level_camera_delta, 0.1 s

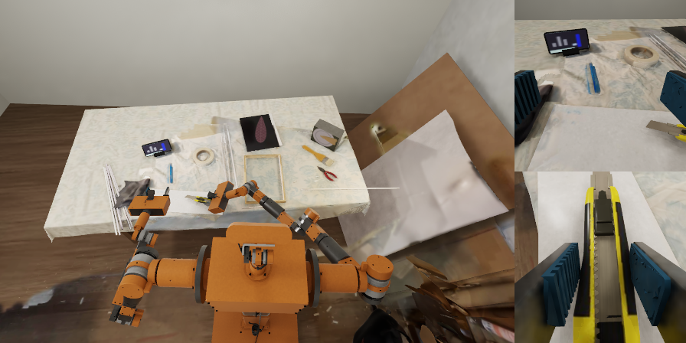R -247 1306 653, -67 72 18, 27 0 96, 34. L -475 1163 639, 1 39 92, 100 -2 0, 88. Camera 1348, 1 84 54, 100 -1 0

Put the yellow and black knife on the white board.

R501506499500499501466 L500504499500500500500
